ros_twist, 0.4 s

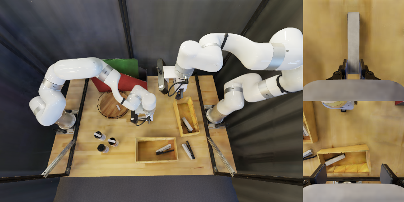R 40 -209 344, 0 0 -100, 100 0 0, 89. L -7 -56 51, 0 1 -100, 100 -5 0, 21. Camera -328 -60 1002, 43 -1 -90, -4 -100 0

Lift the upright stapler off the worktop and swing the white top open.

right_twist: {linear: {x: 0.000, y: 0.000, z: 0.000}, angular: {x: 0.00, y: 0.00, z: 0.00}}
right_gripper: {position: 0.089}
left_twist: {linear: {x: 0.000, y: -0.001, z: 0.117}, angular: {x: 0.00, y: 0.00, z: 0.00}}
left_gripper: {position: 0.000}
